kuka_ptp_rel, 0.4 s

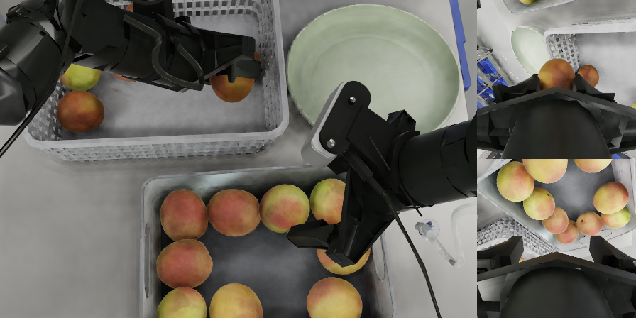R joints 23 84 -62 34 51 -54, 271 -66 141, 18 56 -81, -90 43 9, 79. L joints -22 109 -90 -36 47 4, 420 26 139, 31 -60 -74, 23 80 -55, 41. Camera 3 1 726, 47 2 -88, 1 -100 -2

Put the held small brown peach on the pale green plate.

R: PTP_REL {A1 -6.00, A2 3.88, A3 -1.68, A4 14.85, A5 4.08, A6 -22.83}
R: GRIP(80.0)
L: PTP_REL {A1 0.99, A2 -5.12, A3 10.56, A4 -14.98, A5 1.51, A6 7.38}
L: GRIP(37.2)
